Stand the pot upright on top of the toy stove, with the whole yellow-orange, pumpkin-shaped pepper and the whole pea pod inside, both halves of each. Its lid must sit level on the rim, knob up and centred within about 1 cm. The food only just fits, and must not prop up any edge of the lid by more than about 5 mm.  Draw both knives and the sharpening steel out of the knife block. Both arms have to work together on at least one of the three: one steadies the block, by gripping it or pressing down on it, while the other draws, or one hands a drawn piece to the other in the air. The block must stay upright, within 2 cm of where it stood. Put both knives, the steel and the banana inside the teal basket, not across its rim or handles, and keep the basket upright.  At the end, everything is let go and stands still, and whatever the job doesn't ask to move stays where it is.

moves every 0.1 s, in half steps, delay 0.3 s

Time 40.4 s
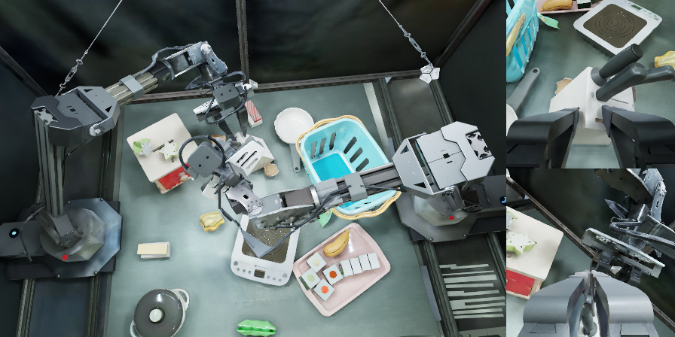C567 R481662339455537581433546442009 L492691352539569439587495549022

R544560483503500486500 L497512500
R537558490502500490500 L497512500
R531554495502498493500 L497512500
R527548499 L497512500
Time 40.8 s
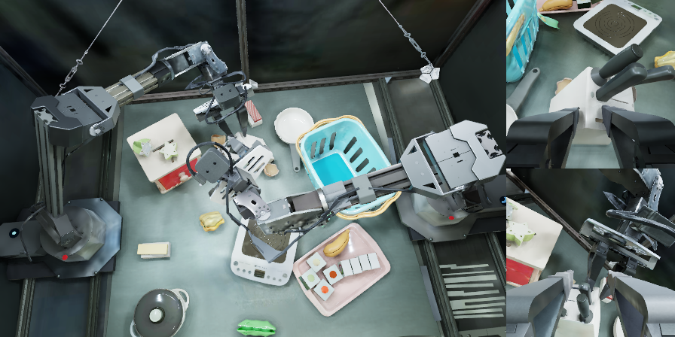C567 R486666336456539581435549442033 L492691352539569439587495549022

R523542498 L497512500
R519536496 L497512500
R514532495 L497512500
R511528495 L497512500
